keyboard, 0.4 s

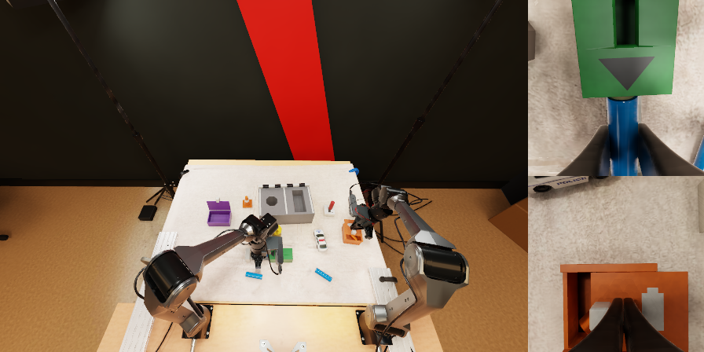R 352 817 385, -34 94 3, 13 2 99, 0. L -40 840 288, 1 100 1, -1 1 -100, 18. Camera 876, -2 77 63, 100 3 0

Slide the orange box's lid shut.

R> a2 s10 L> a1 f3 x18
